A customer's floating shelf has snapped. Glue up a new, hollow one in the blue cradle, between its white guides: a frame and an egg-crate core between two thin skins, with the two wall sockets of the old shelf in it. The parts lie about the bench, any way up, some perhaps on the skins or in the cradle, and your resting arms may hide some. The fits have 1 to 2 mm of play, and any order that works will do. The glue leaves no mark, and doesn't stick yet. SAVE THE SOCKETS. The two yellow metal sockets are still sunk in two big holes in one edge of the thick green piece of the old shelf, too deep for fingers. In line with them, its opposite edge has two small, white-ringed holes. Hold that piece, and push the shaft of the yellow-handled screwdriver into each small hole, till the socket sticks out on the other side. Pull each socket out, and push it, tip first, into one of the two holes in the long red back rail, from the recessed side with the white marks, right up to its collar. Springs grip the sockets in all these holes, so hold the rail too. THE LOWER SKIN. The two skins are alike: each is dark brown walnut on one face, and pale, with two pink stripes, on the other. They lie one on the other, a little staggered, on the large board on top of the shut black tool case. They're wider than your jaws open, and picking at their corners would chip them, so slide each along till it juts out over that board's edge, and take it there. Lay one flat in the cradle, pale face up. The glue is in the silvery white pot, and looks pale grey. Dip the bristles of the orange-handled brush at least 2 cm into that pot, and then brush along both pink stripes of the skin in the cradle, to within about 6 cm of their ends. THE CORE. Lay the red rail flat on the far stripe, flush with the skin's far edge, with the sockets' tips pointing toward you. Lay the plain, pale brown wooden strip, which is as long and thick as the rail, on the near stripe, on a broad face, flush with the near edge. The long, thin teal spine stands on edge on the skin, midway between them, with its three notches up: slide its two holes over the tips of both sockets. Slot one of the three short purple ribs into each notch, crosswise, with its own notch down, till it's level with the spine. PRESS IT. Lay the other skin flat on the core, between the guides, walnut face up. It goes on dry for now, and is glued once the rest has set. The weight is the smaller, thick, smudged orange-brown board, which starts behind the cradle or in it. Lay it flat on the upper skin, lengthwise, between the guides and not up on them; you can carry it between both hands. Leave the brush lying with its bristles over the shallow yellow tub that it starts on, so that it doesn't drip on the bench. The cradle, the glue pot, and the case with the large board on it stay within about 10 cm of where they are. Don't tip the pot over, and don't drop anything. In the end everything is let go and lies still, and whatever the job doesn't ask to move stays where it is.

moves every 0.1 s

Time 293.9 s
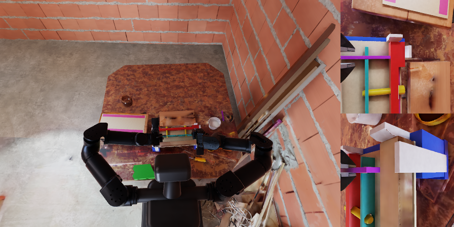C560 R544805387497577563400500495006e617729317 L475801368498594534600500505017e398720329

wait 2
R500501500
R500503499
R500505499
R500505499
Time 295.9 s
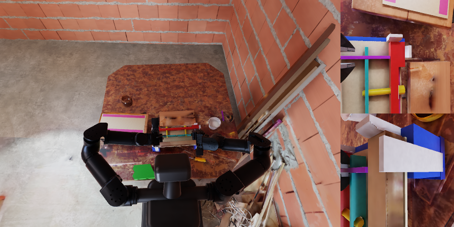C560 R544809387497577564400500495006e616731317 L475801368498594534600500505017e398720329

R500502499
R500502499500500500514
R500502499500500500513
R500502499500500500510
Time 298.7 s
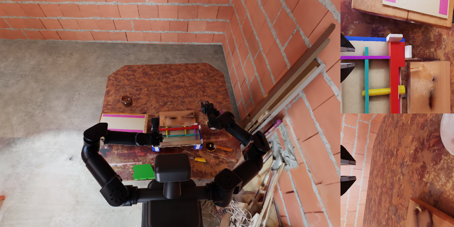C560 R565789438491556582402510483017e611740321 L475801368498594534600500505018e398720329

R573533520492508500500e489522502
R573543505489509502500e490522500
R569551491487509504500e491521498
R559552481487510506500e492518497
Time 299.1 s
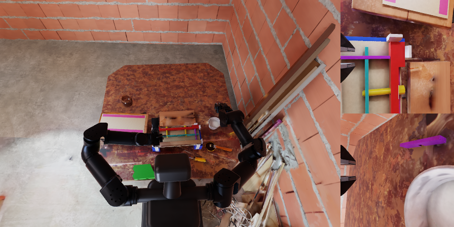C560 R594805440498568573400506492017e607748321 L475801368498594534600500505018e398720329

R547549475487509505500e494515497
R532539477490506505500e495512498
R517524485494504504500e497507498
R506512493497502501500e498503500
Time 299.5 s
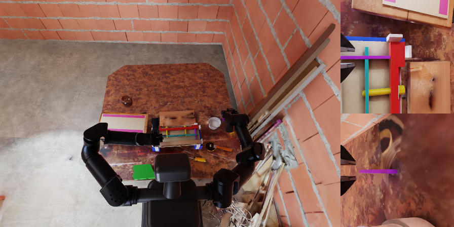C560 R607818433500576564400500500017e605752320 L475801368498594534600500505018e398720329

R500504499
hold
hold
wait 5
R500507502500500500510
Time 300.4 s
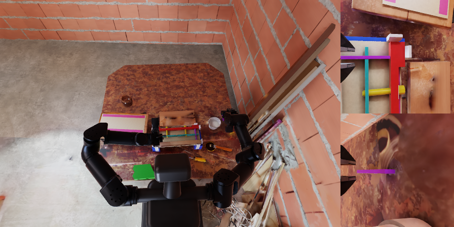C560 R607819433500577564400501500019e605752321 L475801368498594534600500505018e398720329

R500514505500500500510
R499517505500500501507
R499515505
R500513505
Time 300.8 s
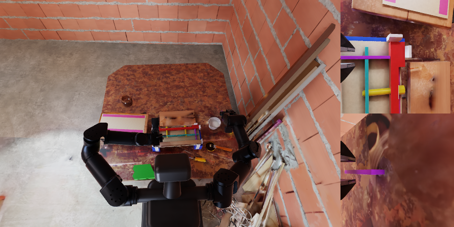C560 R607826435500577564400500500027e601753323 L475801368498594534600500505018e398720329

R499512505
R499506503500500500473
R499501501500500500473
R500499501500500500484
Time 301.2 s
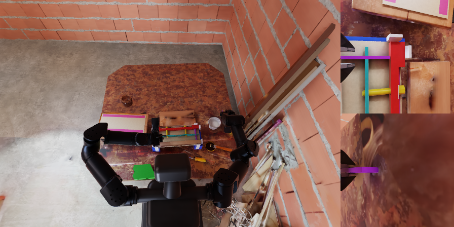C560 R606828436500577564400500500006e599754325 L475801368498594534600500505018e398720329

R500499501500500500495
R500499501500500500495
R500500500500500500495
R500492500
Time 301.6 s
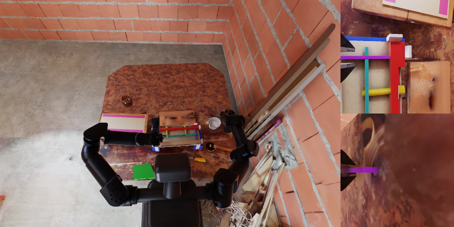C560 R606828436500577564400500500006e599753325 L475801368498594534600500505018e398720329

R500484500
R502474501
R503469502
R502479502
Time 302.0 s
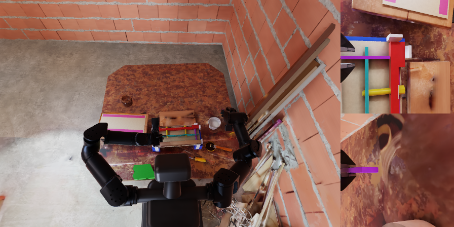C560 R606819436500577563400500500006e602751324 L475801368498594534600500505018e398720329

R502491502
hold
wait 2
R496492497500498497495
R491484494500495494495
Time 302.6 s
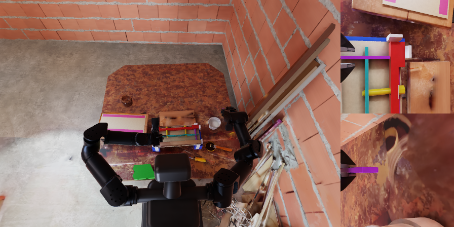C560 R606817436501577564400502499006e603750323 L475801368498594534600500505018e398720329

R480477490500491491495
R473474486499489489495
R469478485499489490495
R470482486499491492495
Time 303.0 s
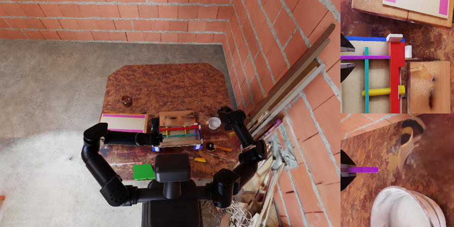C560 R595807430503577563403517484006e608748319 L475801368498594534600500505018e398720329

R470485485499492492495
R480489491500495495495
R479490490500495497495
R475489486499495496495
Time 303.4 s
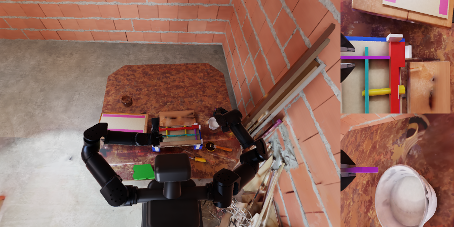C560 R586802424504578563406524476006e609748318 L475801368498594534600500505018e398720329

R468487486499495495495
R478491492500496497495
R475492491500496499495
R473492487500498498495
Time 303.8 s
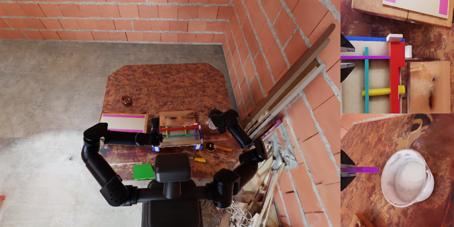C560 R576798419506578562409529472006e608749319 L475801368498594534600500505018e398720329

R465491486500497498495
R475495490500497499495
R475495490e499498503
R472494486e498498503
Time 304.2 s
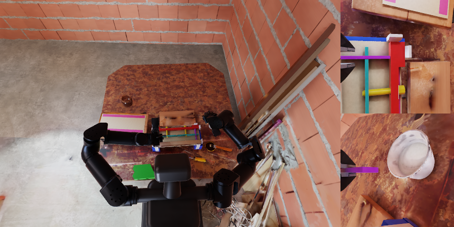C560 R565796413505578562410530470006e606751320 L475801368498594534600500505018e398720329

R468492486
R477494492
R475497490500499502495
R471497486500501502495
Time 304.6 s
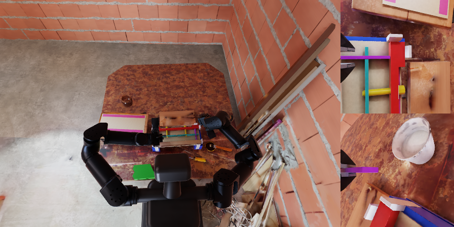C560 R556793408506578563409530470006e604753321 L475801368498594534600500505018e398720329

R464498485500501503495e493504504
R475499490e497500503
R477499490500501502495
R470498487501503504495
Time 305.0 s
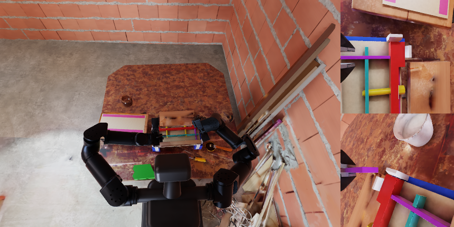C560 R545792403505578563407527473006e601755322 L475801368498594534600500505018e398720329

R463502483500502506495
R475503487500501504495
R475504488500502504495
R470505486500505506495
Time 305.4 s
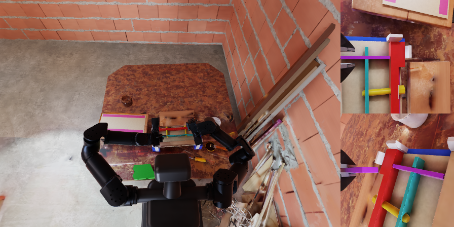C560 R535793397503578563405521478006e597760321 L475801368498594534600500505018e398720329

R463507482500505507495
R474506486500502505495
R475508487500503506495
R473510487500506507495
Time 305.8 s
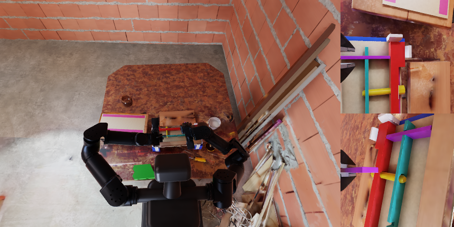C560 R524795392501577564402513485006e592766320 L475801368498594534600500505018e398720329

R469512484500504507495
R475510486500503506495e491510495
R481510489500503505495e495507496
R486509493500503504495
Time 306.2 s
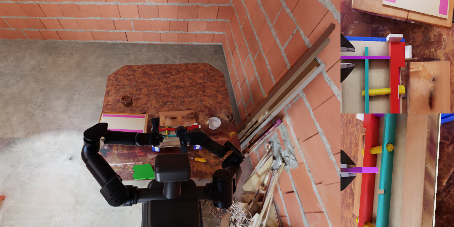C560 R516799387498577564401505491006e588771317 L475801368498594534600500505018e398720329

R487509493499502503495
R489507494500502503495
R491506495500502503495
R493505495
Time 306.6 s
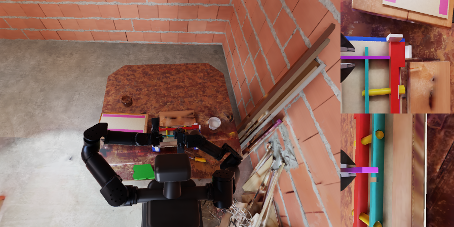C560 R512802385497577564400502494006e586773315 L475801368498594534600500505018e398720329

R494504497
R494503497500501502495
R494503497
R494504497500501502495
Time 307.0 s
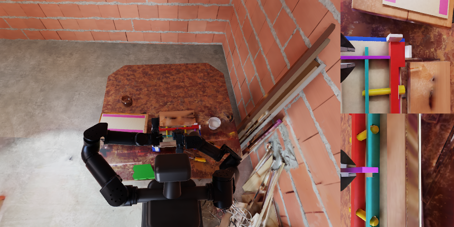C560 R511803385497577564400500495006e585775314 L475801368498594534600500505018e398720329

R495503498
R497502498
R498500499
R498500499
R498500499
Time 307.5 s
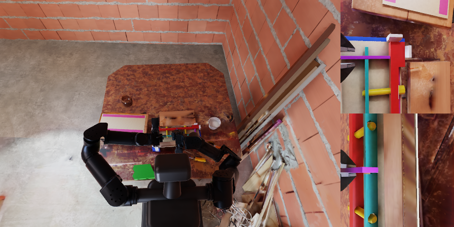C560 R510804384496577564400499495006e585775314 L475801368498594534600500505018e398720329

hold
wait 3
R499501500500500499495
R499503500
R500504500
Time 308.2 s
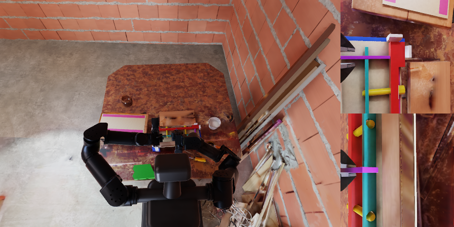C560 R509804384497577564400500495006e584776314 L475801368498594534600500505018e398720329

R501505500
R501506500
R502504500
R502502500
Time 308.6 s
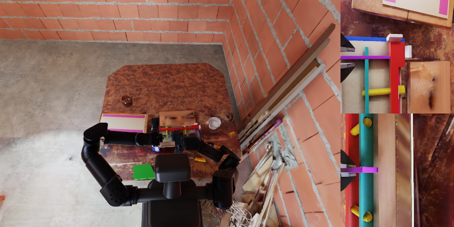C560 R509805384497577564400500495006e584776313 L475801368498594534600500505018e398720329

R502501501
R502501501
R502501501
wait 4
R500502500
R500504500
R500505500
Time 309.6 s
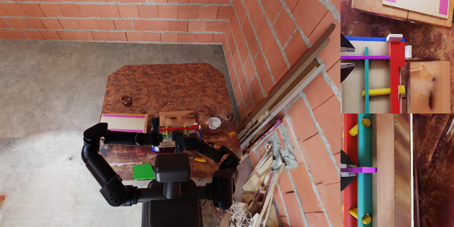C560 R509806384497577564400500495006e585776313 L475801368498594534600500505018e398720329

R500505499
R500505499
R500506499
R500504499
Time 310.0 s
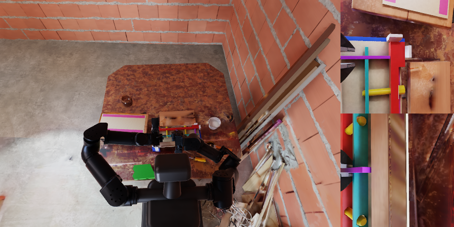C560 R509808384497577564400500495006e585776313 L475801368498594534600500505018e398720329

R500502499
hold
hold
R500503500
R500504500
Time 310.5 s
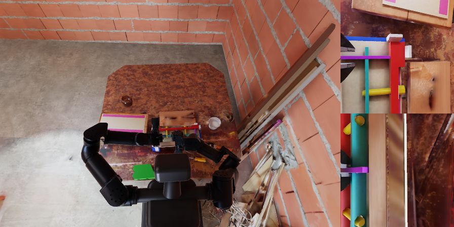C560 R509808384497577564400500495006e585776313 L475801368498594534600500505018e398720329

R500505499
R500505499
R500503499
hold
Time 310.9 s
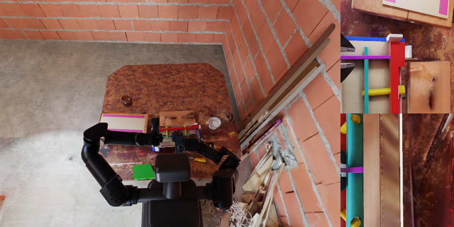C560 R509810384497577564400500495006e585777312 L475801368498594534600500505018e398720329

R500501500500500499514
R500501500500500500513
R500501500500500500510
hold
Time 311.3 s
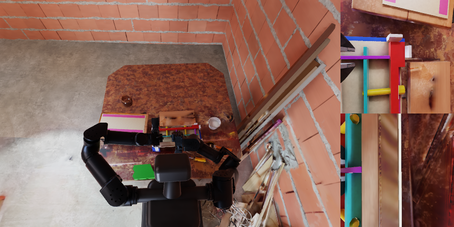C560 R509810384497577564400500495017e585777312 L475801368498594534600500505018e398720329

hold
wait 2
R500493497
R500485495
R499477493
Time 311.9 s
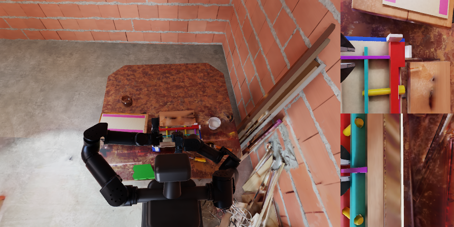C560 R510807382498577563400500496017e585776312 L475801368498594534600500505018e398720329

R500473493
R499482497
R500493500
hold
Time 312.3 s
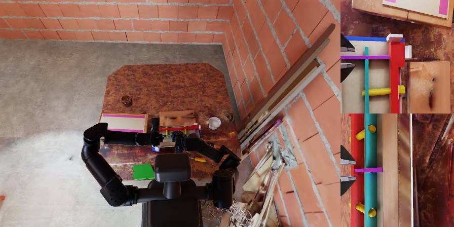C560 R509801381497577564400500495017e585776313 L475801368498594534600500505018e398720329

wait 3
R500499501499501502500e500500500
R501498501497504508500e501502496
R503496501494510515500e503506489
R508494502491515522500e504509483
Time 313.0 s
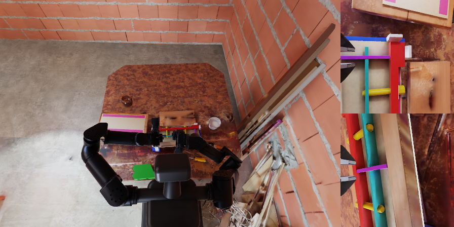C560 R510799381491580559401485505017e586777310 L475801368498594534600500505018e398720329

R513491504489519528500e506510477
R523489507489523532500e508511472
R534488510489527533500e510511467
R547489511488530534500e510510464
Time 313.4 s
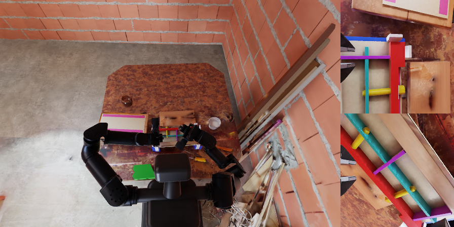C560 R520794385471581551426447542017e590781300 L475801368498594534600500505018e398720329

R558490511489533534500e511508461
R570493509490535532500e512506459
R577496503491535529500e511503458
R583499498492534526500e511501459
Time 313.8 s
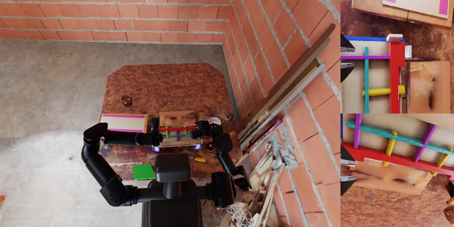C560 R547789390461573556485435574017e595783285 L475801368498594534600500505018e398720329

R582502492493533522500e510498461
R579504488494531518500e509497464
R569504484495526515500e508495469
R558504483496521511500e507495474
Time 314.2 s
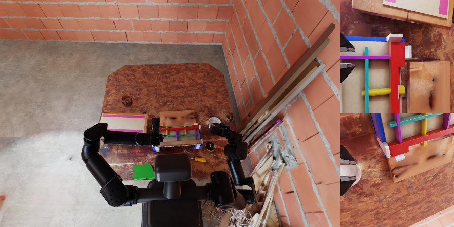C560 R577789387468569565532443576017e599782272 L475801368498594534600500505018e398720329

R543503485497516507500e505496481
R525502490498509504500e503497489
R510501496499504502500e501499496
R503501499
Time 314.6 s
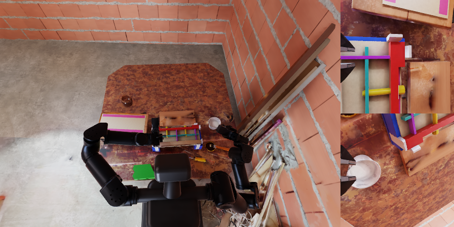C560 R586790384472569567544447573017e600781267 L475801368498594534600500505018e398720329

hold
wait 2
L501500504e500500500
L503498515503502498500e501501500
L505494529506503496500e500501500
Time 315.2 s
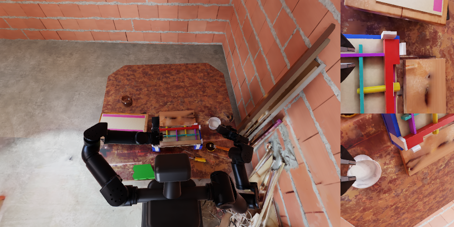C560 R586790384472569567544447573017e600781267 L476800373501593537600498503018e398720329

L505491542509504496500e501502501
L503488553511505496500e502504501
L499486560512506496500e502505501
L492485565512506496500e502505501
